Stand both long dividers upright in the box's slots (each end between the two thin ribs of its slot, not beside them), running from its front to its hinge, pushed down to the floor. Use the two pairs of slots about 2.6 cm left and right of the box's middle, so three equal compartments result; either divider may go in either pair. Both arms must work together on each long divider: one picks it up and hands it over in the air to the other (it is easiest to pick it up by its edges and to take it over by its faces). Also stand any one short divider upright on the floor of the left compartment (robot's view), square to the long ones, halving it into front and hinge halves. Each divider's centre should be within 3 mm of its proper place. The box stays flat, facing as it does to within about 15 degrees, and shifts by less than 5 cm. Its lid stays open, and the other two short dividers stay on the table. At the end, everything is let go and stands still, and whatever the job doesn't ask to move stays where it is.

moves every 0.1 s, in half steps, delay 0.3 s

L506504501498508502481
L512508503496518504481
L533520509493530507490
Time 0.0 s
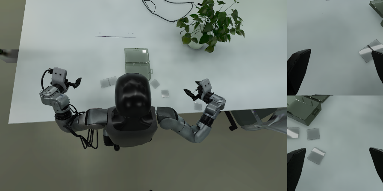C573 R591686312453557567584506554082e586667248 L439687319527556579595497470082e438685258

L549530512491536511500
L563538515491540511500e496494498
L571542518493540511500e496494500
L555530511496530506500
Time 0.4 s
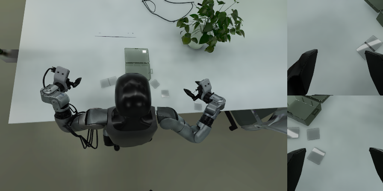C573 R591686312453557567584506554082e586667248 L442689319534559574591498460063e438685258

L553532513496528506500
L559536515495530508500
L553532515495526508500
L553536513493526507500
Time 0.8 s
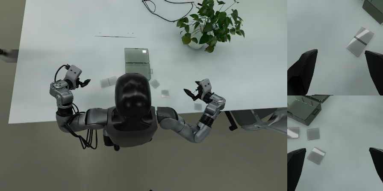C573 R591686312453557567584506554082e586667248 L451695321544564564582500443063e438684258

L557542515493528509500
L553538515495526508500
L551542514495526510500
L555546517495528510500
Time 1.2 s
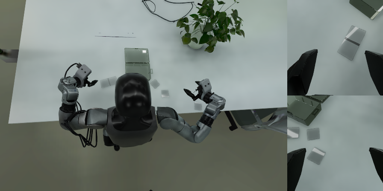C573 R591686312453557567584506554082e586667248 L462702323552567553570501429063e438685262

L551542514495526510500
L549544512493526509500
L547544512493526507500
L543542514495524508500
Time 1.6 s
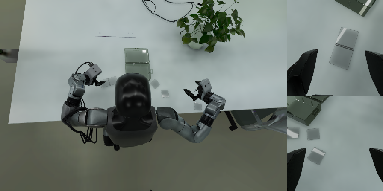C573 R591686312453557567584506554082e586667248 L472709325557572541557501418063e439686268

L527530508497516506500
L520524506499514506500
L517522508500512504500
L517520509502510504500
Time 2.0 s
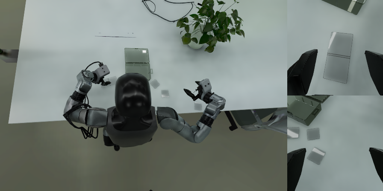C573 R591686312453557567584506554082e586667248 L479717327559575529545500410063e441686274

L513516509502508502500
L509512509502508502500
L509508509502508502500
L507506509502506502500
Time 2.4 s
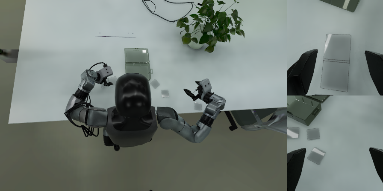C573 R591686312453557567584506554082e586667248 L482721327559577523538499408063e442687276

L509506507504506502500
L507504509504506502500
L507502509504504500500
L505498508
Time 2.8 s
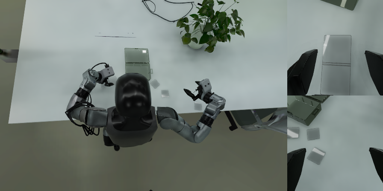C573 R591686312453557567584506554082e586667248 L483724327559578520535498406063e443687277

L503496506
L501494508
L501494508
L501494506
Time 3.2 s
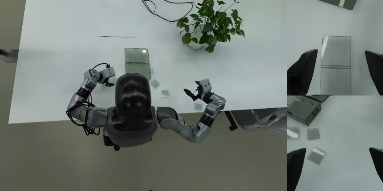C573 R591686312453557567584506554082e586667248 L484725327559578519533498406063e443688278

L501492506
L501494506
L501494506
L500496504
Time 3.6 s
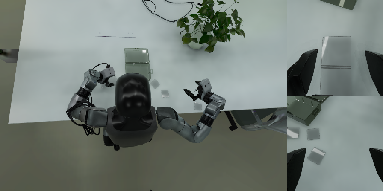C573 R591686312453557567584506554082e586667248 L484725327559578519533498406063e443688278

hold
hold
hold
L506514503
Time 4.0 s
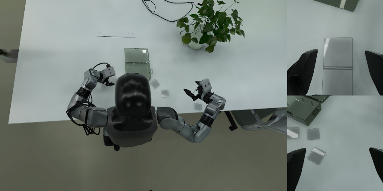C573 R591686312453557567584506554082e586667248 L484725328559578520533500406063e444688278

L511526507
L511534507
L508530505
L504524502
L502520500
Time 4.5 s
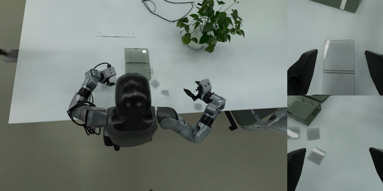C573 R591686312453557567584506554082e586667248 L486727329560577521533500406063e445689279

L500518500
L500518498
L500516498
L500516496
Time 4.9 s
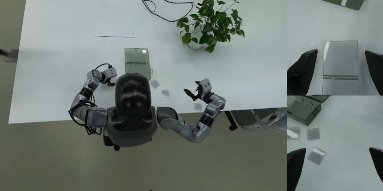C573 R591686312453557567584506554082e586667248 L487730330559578521533500406063e446690279

L500518496
L500514496
L501512494
L501508494
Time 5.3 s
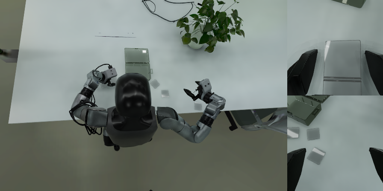C573 R591686312453557567584506554082e586667248 L487732330559578521533501406063e447690279

L501506494
L501506494
L501506494
L500506496
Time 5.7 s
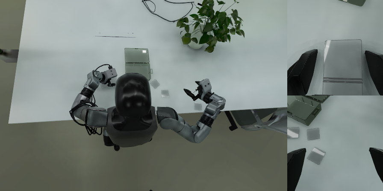C573 R591686312453557567584506554082e586667248 L487733330559578521533501406063e447690279

L500504498
hold
hold
L500500498498500502460
L500500498498500502460
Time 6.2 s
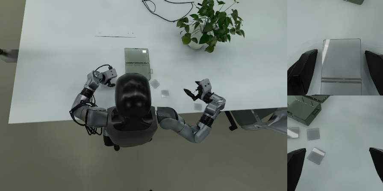C573 R591686312453557567584506554082e586667248 L487733330559578521533500406063e447690279

L500500498498500502460
L500500498500502500460
L500500498500502500460
hold
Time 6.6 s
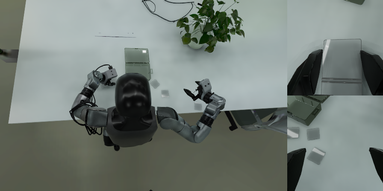C573 R591686312453557567584506554082e586667248 L487733330559578521533500406050e447690279

hold
hold
hold
R492502503502502504460 L500474504
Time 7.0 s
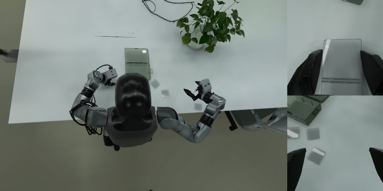C573 R591686312453557567584506554082e586667248 L487733330559578520532500405050e447690279

R484502505505506508460 L503446506
R459508511509508515460 L515420517501490488490
R441510515510508519477e481522482 L524412524500482474490
R449508514507504515489e487512487 L520438520498484476490
R443508515505502512500 L524444524498482472490
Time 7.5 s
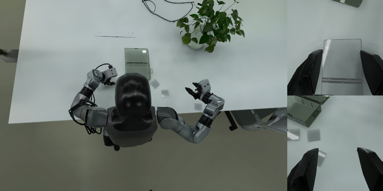C573 R589687313453554569585508552043e585669247 L487729330558579520533499405050e446689280

R434512516505506514500 L528446528499478468490
R420516519507506517500 L533442535497474462490
R418516519507506517500 L533446539497472462490
R418516521507504515500 L531452539497472462490
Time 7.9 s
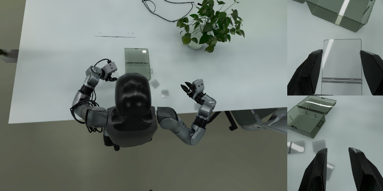C573 R582688315452548574586512549026e583672245 L490720333565572524541494409050e447689282

R416518519505504514500 L529458539497472462490
R416518519505504514500 L529462539497472462490
R414518519505504514500 L529464539497472462490
R414518521505502514500 L529468537497472462490
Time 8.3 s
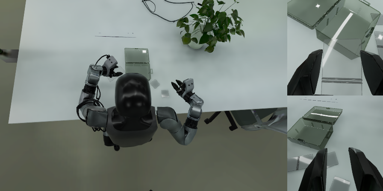C573 R567691320452538579588518544026e576680245 L497710340576555536553479418050e454692285

R414518521505502512500 L529470537497474464490
R416518521505504512500 L529472537497474464490
R416518521507504513500e462522501 L529474535497474464490
R414514521509502513500e464518501 L531474535499474462490
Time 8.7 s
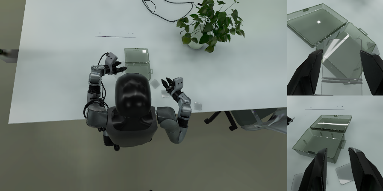C573 R554694324452531582588525541026e569687246 L503705346579538548561464429050e463696285

R439506513507498507500e478510502 L520478524502484474490e534502499
R465504505e488506501 L511486511501494488490e508500501
R457502510505500506500 L517484513501492484490
R459502509505500506500e482508502 L521486510501494484490e516500497
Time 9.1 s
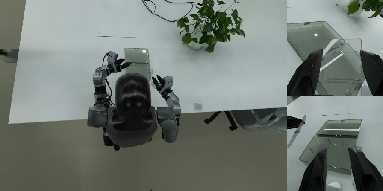C573 R541697328454525585587530539026e563691247 L508701353576523560562449440050e473697285

R467498505504498504500e488506503 L518486506503498488490e508502499
R484494499e500500502 L510490501e492500499
R486496499e498500500 L514488499e490500499
R461500507503500506500 L526484506501494484490
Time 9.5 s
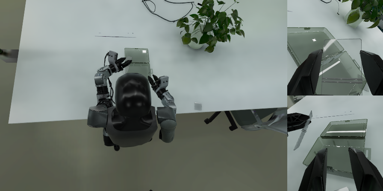C573 R536699329455522586587531538026e560693248 L509700355574518565562444445050e476698285

R461500507503500506500e482508504 L526484506502494482490e514502495
R471498506503498506500e488504503 L514490505501496488490e504502496
R488498501e500500500 L504494502e486500501
R490496499e500500500 L510492499e488500501
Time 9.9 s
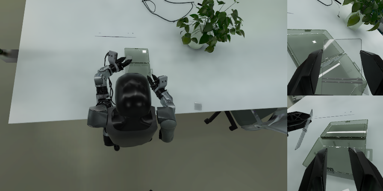C573 R534699330455522587587532537026e559693248 L510699356573515567561442446050e475698284

R463500509505500506500 L519488508499494484490
R463500507503500506500 L519488508499494484490
R475500506e490504503 L510494505499494490490e506502497
R490496501e500500502 L498498502e488502497
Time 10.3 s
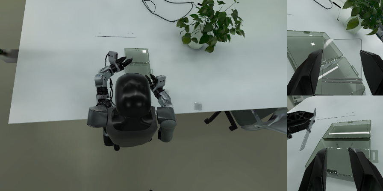C573 R532700331455520587587533537026e558694248 L510699357572513569561440448050e475698284

R492496501e500500500 Le484502499
R473500508503500506500 L512492505501494488490
R473500508503500506500e486504505 L512494505501494488490e506502497
R481500506e490502503 L506496504501496492490e498502498
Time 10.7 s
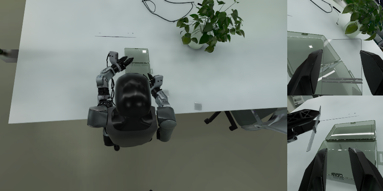C573 R529700332456519588587534537026e556694249 L511698358570510571559436451050e476698283

R477502508504502502500 L503496508499494490490
R479500506e488504503 L506496504499494492490e500502498
R484500505e492502501 L506496503499496494490e494502497
R479500506504500504500 L504496504501494492490
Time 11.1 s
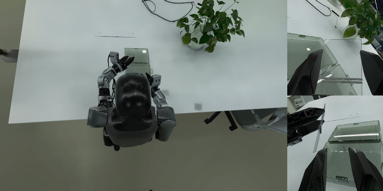C573 R526701333456517588586536536026e554695249 L513697359568506573557434452050e476699282

R479500506 L508494505501496490490
R484498505e492502503 L504498504499496494490e500500498
R481498506504500504500 L502498502499494494490
R485498507e492502505 L504496500499496494490e498502496
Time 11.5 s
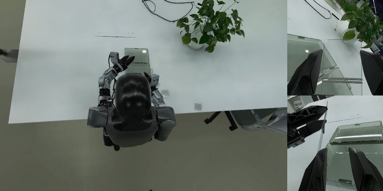C573 R524702334457515589586536536026e552695250 L513697360566503575556431454050e476699282

R481498508 L504498502499494492490
R485496507e494502505 L504496502501498494490e494502497
R483498507502500502500 L504498502499496492490
R488498505e500502504 Le500502498
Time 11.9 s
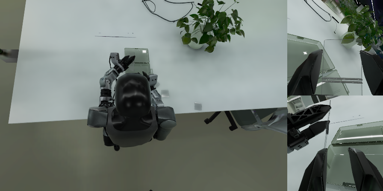C573 R522702335457514589586537535026e551696251 L514696361563501577554428457050e477699281

R488498503e502500504 Le496502498
R486496503504500504500 L502500500500498498490
R486494503e496502504 Le492502497
R486496505 L502500500498496496490
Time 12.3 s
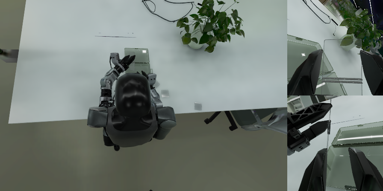C573 R520702336458514590586537535026e550696252 L514696361562499579553426458050e477699281

R488494503e503502506 Le500500498
R486496503 L500498502499496494490
R486494501e500502504 Le496500500
R484496503501498506500
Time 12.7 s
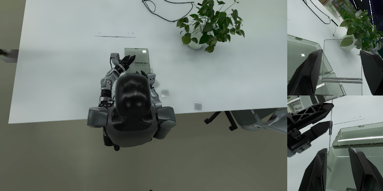C573 R519703337459512590586537534026e550696252 L514696361561499579552425459050e477700280

R484496505501498506500 L502502502500496496490
R486496505501498506500e499502508 Le506500497
R488494503e502502504 Le498500498
R486494501501498506500 L498502500500498498490
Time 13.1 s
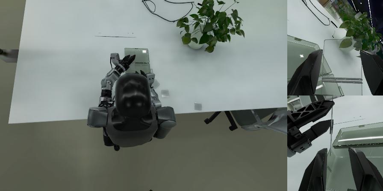C573 R519703338459512590586537534026e551697253 L514695361560497580551424459050e476700280

R488494501
R490494501
R490492501
R490492499
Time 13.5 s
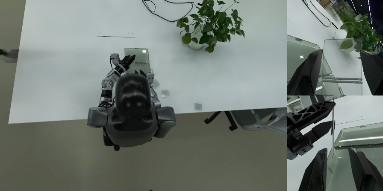C573 R518703338459512590586538534026e550697254 L514696362558497581551424460050e477700280

R492492499
R494494499
R496496500
R496496500
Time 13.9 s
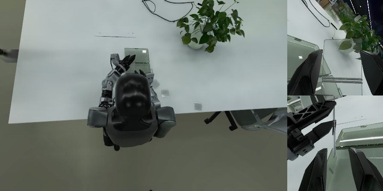C573 R517703338458512590585539535026e550697254 L514696362558496581550423460050e477700279

hold
hold
hold
hold
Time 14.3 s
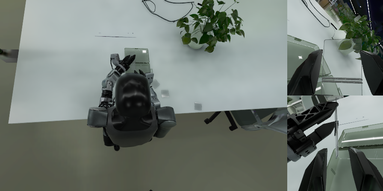C573 R516703338458511590585540535026e550697254 L514696362558496581550423460050e477700279

R495502514
R490502525502500498500
R489510529
R496514524
R501512514e505502514 Le500500502
R503510510
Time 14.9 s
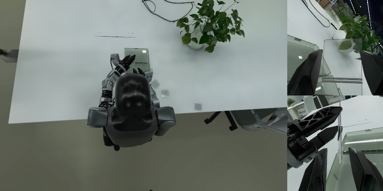C573 R514702341457509590584540537026e549698257 L514696362558496581550423460050e477700279

R501508510
R495506512
R495506514
R497506514
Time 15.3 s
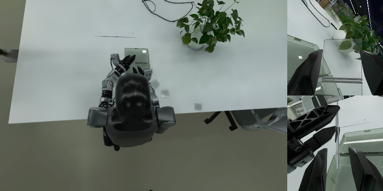C573 R514703344458510590585538536026e549698260 L514696362558496581550423460050e477700279

R497506514
R499506510
R501504506
R504504504
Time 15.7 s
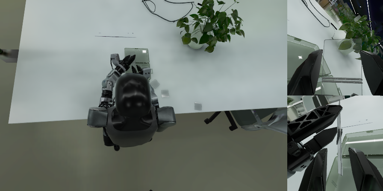C573 R513703346457509590585539537026e549698262 L514696362558496581550423460050e477700279

R504502504500500500474
R504502502500500500474
R504502502500500500487
hold
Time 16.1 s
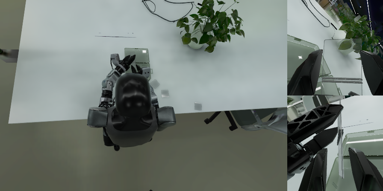C573 R512703346457510590585539536020e548698263 L514696362558496581550423460050e477700279

hold
hold
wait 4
L502500500500500500519
L502500500500500500519
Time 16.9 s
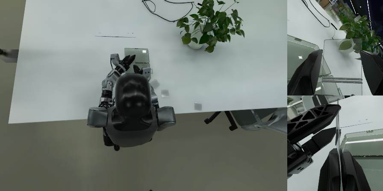C573 R512704347457510590585539536001e548698263 L514696362558496581550423460050e477700279

L502500500500500500516
hold
hold
hold
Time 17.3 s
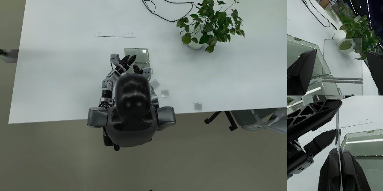C573 R512704347457510590584539537001e549698263 L514696362558496581550423461066e477700279

hold
L483500485
L469502465
R500502500497502494500 L450498452502500502500
R500502498491504489500 L440492453504498504500
R500502496489504487500 L445490459506498504500
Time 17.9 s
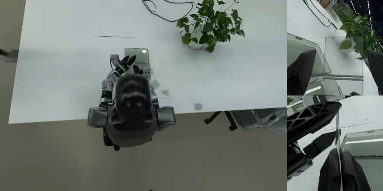C573 R512704347457510590584539537001e549699263 L513697360558497581550423461067e476700278

R501504494485506485500 L441490463507496507500
R499504494489504489500e501500508 L460492477506498504500e484502475
R501504492487504485500 L452494476507496507500
R499504492485504485500 L452496476505494506500
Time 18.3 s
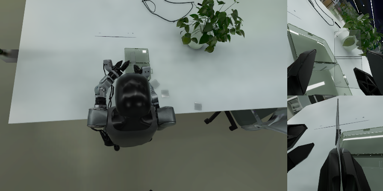C573 R513704347460516590587537532001e548699264 L504698352557499582554425462067e471702270

R497502494489502491500e499500512 L460500480503494508460e480498476
R497506490487504489500 L453498482505494510460
R497506492491502491500e501500510 L465498487505496506472e481496482
R497506490485504487500 L447498481507494509492
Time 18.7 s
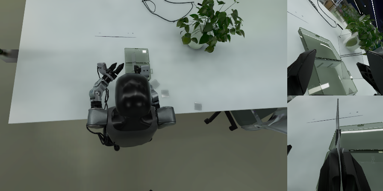C573 R514704346465526590591531527001e548699266 L496698348555499584558428461061e467702265

R497506490485504487500 L446498479507492509500
R499506490489504491500e491500513 L457498484505494508500e484494479
R501506494494502496500e505500506 L480494494504496502500e495498492
R499506492489502491500 L461498491505494510500
